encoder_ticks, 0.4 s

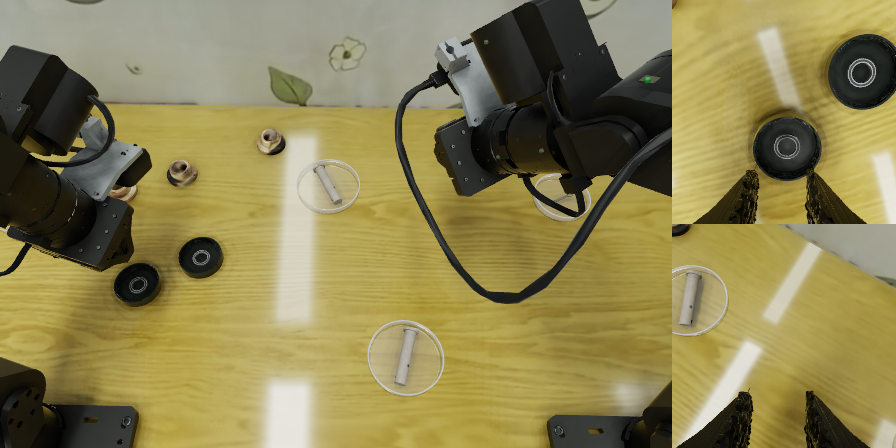R joints 40 73 49 -28 9 5, 281 -116 142, 58 27 -77, 49 -87 7, 28. L joints -17 60 40 -56 1 1, 186 251 80, 20 -9 -98, -31 -95 2, 26. Camera -86 1 564, 54 2 -84, 2 -100 0
2498,2877,2610,1732,2152,2100,28,1857,2736,2498,1413,2064,2057,26

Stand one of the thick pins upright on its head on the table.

2639,3110,2550,2141,2268,2218,27,1833,2740,2444,1465,2048,2034,26
